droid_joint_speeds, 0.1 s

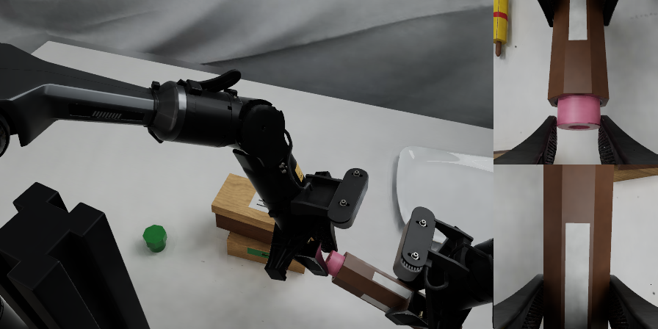R joints 2 78 -35 34 52 -101, 201 -192 115, 6 45 -89, 99 -14 0, 42. L joints -43 108 -75 -31 45 68, 216 -86 134, -4 -50 -87, -99 15 -4, 29. Camera -100 -86 616, 66 23 -72, 32 -95 0

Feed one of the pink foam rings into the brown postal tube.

[0.00, 0.00, 0.00, 0.00, 0.00, 0.00, 0.69, -0.02, 0.04, -0.02, -0.06, -0.05, 0.07, 0.81]
